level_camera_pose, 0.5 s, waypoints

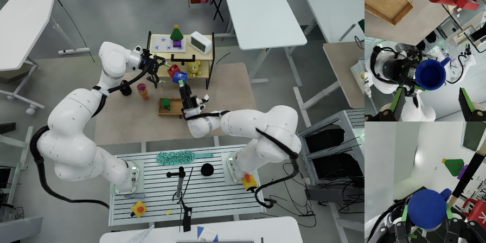R -14 829 563, -28 -55 78, 27 74 62, 60. L -91 798 582, 86 50 -7, 35 -49 80, 80. Camera 1176, -1 93 35, 100 2 0
R496707391472445578527574562060 L477699396586550493535451580080

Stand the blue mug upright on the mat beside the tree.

R497707391473444579527574562020 L477699396586550493536451579080
